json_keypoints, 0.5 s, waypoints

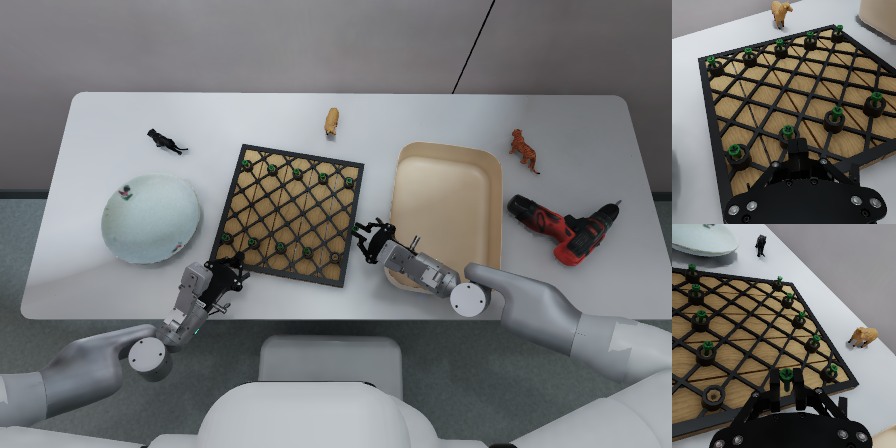R 386 -68 121, 59 76 -29, 79 -47 39, 12. L 341 190 76, 82 -48 -31, -50 -86 0, 0. Camera 138 -9 909, 32 -1 -95, 0 -100 1
{"right": {"points": [315.8, -158.5, 155.1, 373.7, -60.3, 114.6, 398.9, -75.2, 126.8]}, "left": {"points": [242.2, 246.8, 113.3, 335.8, 180.9, 76.0, 345.9, 198.2, 76.1]}}

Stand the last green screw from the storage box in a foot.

{"right": {"points": [248.5, -75.9, 115.1, 339.4, -7.4, 74.7, 353.3, -31.2, 74.8]}, "left": {"points": [242.6, 247.1, 112.8, 336.6, 181.4, 76.0, 346.6, 198.8, 76.1]}}
